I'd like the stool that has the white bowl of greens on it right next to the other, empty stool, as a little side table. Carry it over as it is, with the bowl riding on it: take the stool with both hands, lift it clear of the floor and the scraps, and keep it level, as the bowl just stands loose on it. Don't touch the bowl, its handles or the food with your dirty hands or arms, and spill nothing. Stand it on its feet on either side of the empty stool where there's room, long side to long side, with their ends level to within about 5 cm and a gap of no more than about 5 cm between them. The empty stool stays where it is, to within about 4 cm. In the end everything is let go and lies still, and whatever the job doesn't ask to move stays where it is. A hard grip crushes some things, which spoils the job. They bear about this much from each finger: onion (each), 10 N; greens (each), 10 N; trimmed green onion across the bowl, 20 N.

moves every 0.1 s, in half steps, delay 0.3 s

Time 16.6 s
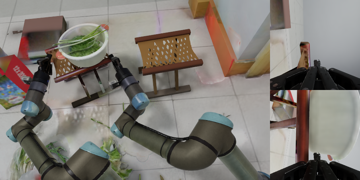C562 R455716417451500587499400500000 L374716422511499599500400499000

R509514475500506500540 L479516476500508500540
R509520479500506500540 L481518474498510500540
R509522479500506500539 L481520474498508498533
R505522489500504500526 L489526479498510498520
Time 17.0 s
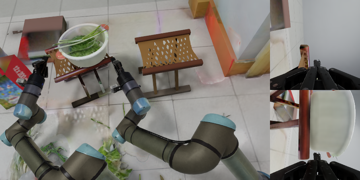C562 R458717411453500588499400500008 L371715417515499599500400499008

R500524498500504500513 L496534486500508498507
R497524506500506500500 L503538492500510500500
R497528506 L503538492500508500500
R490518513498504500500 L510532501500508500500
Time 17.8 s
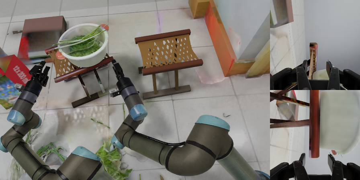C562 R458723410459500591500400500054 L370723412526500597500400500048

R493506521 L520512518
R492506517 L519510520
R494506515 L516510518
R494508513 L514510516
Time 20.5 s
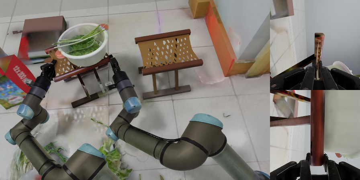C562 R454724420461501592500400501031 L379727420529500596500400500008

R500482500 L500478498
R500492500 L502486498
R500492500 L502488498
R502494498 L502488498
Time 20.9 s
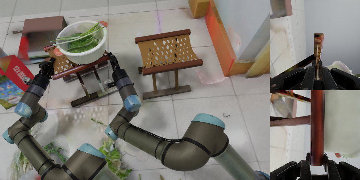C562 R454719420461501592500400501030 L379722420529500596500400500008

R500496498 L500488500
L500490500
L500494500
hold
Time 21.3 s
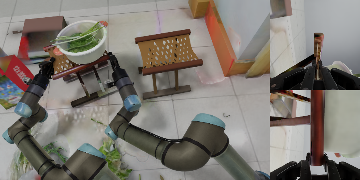C562 R454718420461500592500400500030 L379722420529500596500400500008

hold
hold
hold
hold
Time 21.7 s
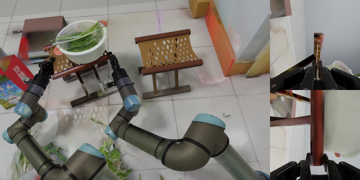C562 R454718420461500592500400500030 L379721420529500596500400500008

R505496493 L505490493
R512488486 L512482486
R518478482 L518478480
R518472482 L518476480
R516474484502498500490 L516480480
R518476484 L518480480
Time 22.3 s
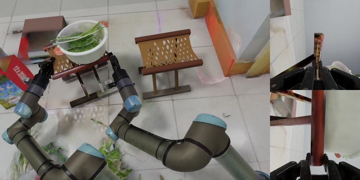C562 R455717418461501592500400501031 L380719419528500596500400500008

R518478482 L519482477
R520478481 L521482477
R520478479 L519484477
R520478481 L519484477
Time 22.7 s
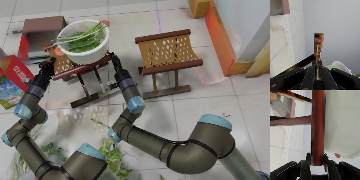C562 R458713415460500592500400500031 L383715415528500596500400500008

R520480479 L519484477502498500492
R520480479 L519486475
R520482479500498502490 L519486477
R520482479 L519488477
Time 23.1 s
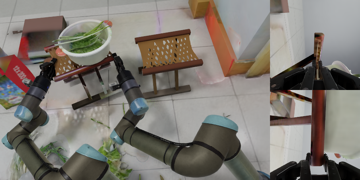C562 R461710411460500592500400500031 L386712411528500596500400500008

R520482479 L519488475
R521482477 L521490475
R521482477 L521490475
R521484477502498500490 L521490475
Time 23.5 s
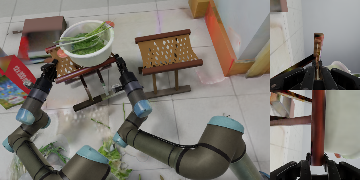C562 R464708408459500591500400500031 L389709407527499596500400499008

R519484477 L521490473500498500492
R519484477 L519492473
R522486479 L519492475
R519488477 L519494475
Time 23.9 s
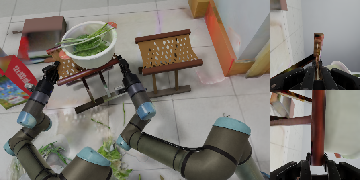C562 R468706404459500591500400500031 L393707403527499596500400499008

R521488477 L521494473
R521488475 L521496473
R521488477502498502490 L521494473500498502492
R519490477 L521496473
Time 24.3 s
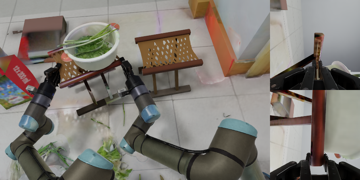C562 R471704400458499591500400499031 L396705398526499597500400499008

R519490477 L519496473
R521490475 L521498473
R521490475 L521498473
R519492475 L519498471
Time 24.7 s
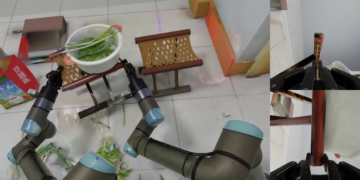C562 R475703396457499590500400499031 L400704393525499597501400499008

R519492477500498500490 L519500473502500500492
R519492477 L521500471
R521494477 L521500473
R521494475 L521498471500498500492
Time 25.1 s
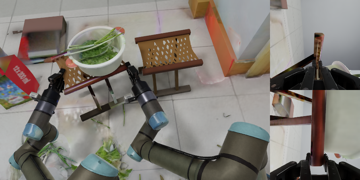C562 R478702391457498590500400499031 L403703388525499597501400499008

R521496475502498502490 L521500473
R519496477 L519500471
R517496478 L517502474
R519494475 L519504471500498500492
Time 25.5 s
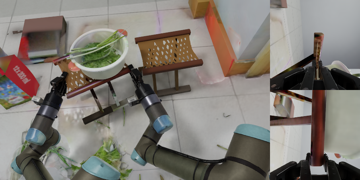C562 R482701387456499590500400499031 L407703384524498597501400498008

R521494475 L519502471
R519496475 L519502471
R517496476500498500490 L517502472
R519496477 L519504471
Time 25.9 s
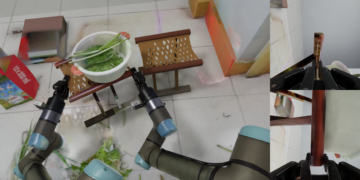C562 R485701383456498590501400498031 L410703379523498597501400498008

R519496477 L519504471500498500492
R519496477500498500490 L519502471
R519496475 L519502471
R517496476 L517502472
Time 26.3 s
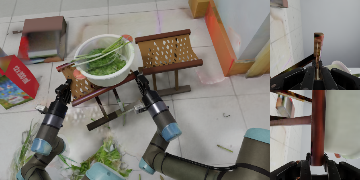C562 R488701378455498589501400498031 L413703374523498597501400498008

R517498476500498502490 L517504472500498500492
R517498476 L519504471
R519496475 L519502471
R517496476500498500490 L517502472500498498492
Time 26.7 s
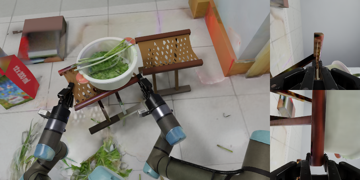C562 R491701374454498589500400498031 L417702369522498598501400498008

R517496476 L517504472
R517498476 L518504470
R517498476502498500490 L516504470500498500492
R517496476 L518502470
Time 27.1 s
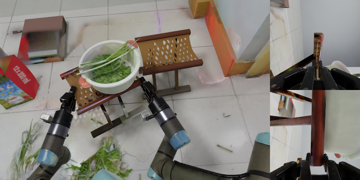C562 R495701369453498588501400498031 L420702363520498598501400498008

R517496478 L517504472
R515498476500498500490 L517502472
R517498476 L517504472498498500492
R517498476 L516502470
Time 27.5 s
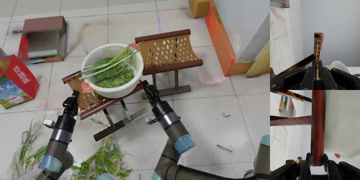C562 R497701365452498588501400498031 L423702358519498598501400497008

R517498476500498500490 L516504470
R517498476 L517504472500498500492
R517498476 L517504472
R515498476500498502490 L515502472
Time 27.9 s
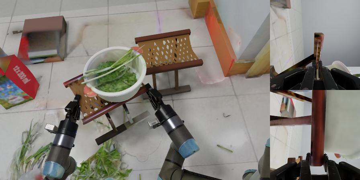C562 R500701361451498587501400498031 L426702353518498598502400498008

R515498476 L516502470
R517498476 L518504470500498498492
R517496476500498500490 L516504470
R519496475 L519504471
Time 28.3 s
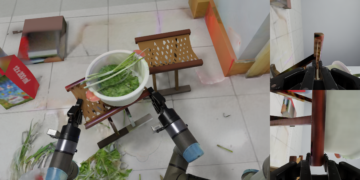C562 R503701357450498587501400498031 L429702348517498598502400498008

R517496476 L517502472
R519498475 L519504471500498500492
R517498478500498500490 L519504471
R519498477 L519504473
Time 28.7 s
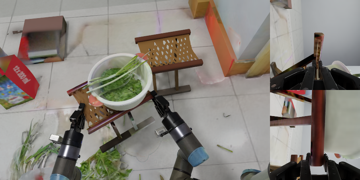C562 R506701352449498586501400498031 L432702343516498599501400498008

R519498475 L519502473
R521498475 L521502475
R523498477 L523504475
R523498477 L523504475
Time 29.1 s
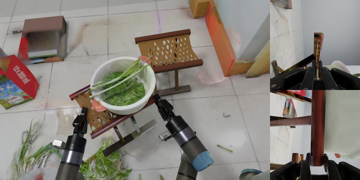C562 R509701348448498586501400498031 L435702338515498599502400498008

R523500477 L523504475
R526498481 L524504483
R528500484 L527504489
R531498486 L529504492
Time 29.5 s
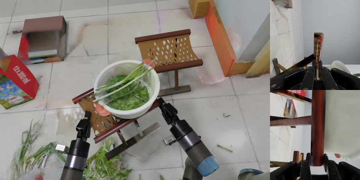C562 R513701344448498585501400498031 L439702333515498599502400498008

R531500486500502500490 L529504492
R531498486 L529504492500502500492
R531500490500504500490 L530504498500504500492
R533500494500506500490 L531504504500506500492
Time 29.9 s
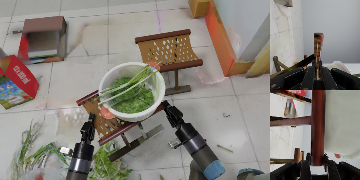C562 R518701341448498586501400498031 L444702331516498599502400498008

R534502498500506500490 L533506508500506498492
R534502498500506500490 L533506508
R534502498 L533508508498504498492
R532502500500506500490 L532508512498506500492
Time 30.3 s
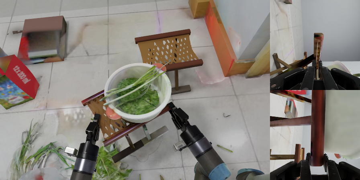C562 R523701339450498587501400498031 L449702331518498598502400497008

R530502500 L530506512500506500492
R531502504500506500490 L530506514500506498492
R532502502 L530508516500506498492
R531504502500506500490 L530508516498506498492
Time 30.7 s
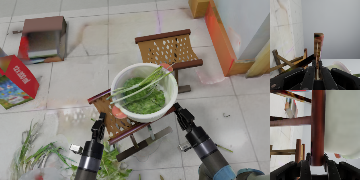C562 R529701338453498588501400498031 L455703333521498598502400498008

R531504502 L530510516500506500492
R529504504500506500490 L528510517
R531504504500506500490 L530510518500506500492
R529504504500506500490 L529508519
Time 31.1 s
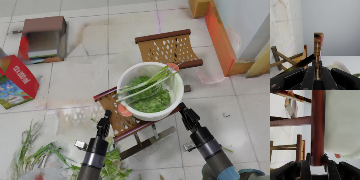C562 R535702339456498590501400498031 L460703335524498597501400498008

R529504504500506500490 L529508519500506500492
R529504504 L529510519500506498492
R529506504500504500490 L529510519500506498492
R529506504500504500490 L529512519498506498492
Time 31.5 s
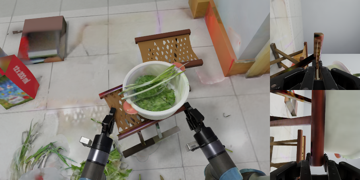C562 R540703339459498591501400498031 L465704338527498596502400497008

R529506504500506500490 L529510519498506500492
R527506505 L529512519500506500492
R529506504500506500490 L529510519500506500492
R527506505 L529512519
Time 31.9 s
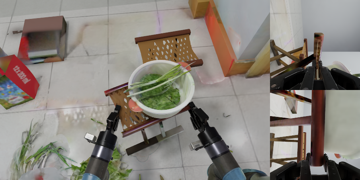C562 R545704340462498592501400498031 L470705341530498595501400497008

R527506505500506500490 L529512519498506500492
R527506507500506500490 L527514519
R527506505 L527512519500506498492
R527508507500506500490 L529512519500506498492
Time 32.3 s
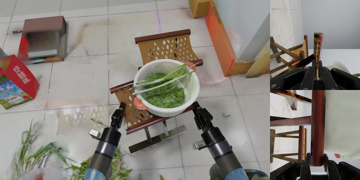C562 R551705341465498594501400498031 L476706345533498594501400497008

R527508505 L529512519500506498492
R527508507500506500490 L529514519498506500492
R527508505 L529514519
R525508505500506500490 L527514519500506500492
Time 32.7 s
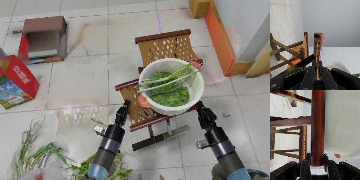C562 R554706342468498595501400498031 L480708348536498593501400497008

R527508505 L529514519
R525510507500506500490 L527514519500506500492
R527510507 L528514517
R525510505500506500490 L527516519498506500492
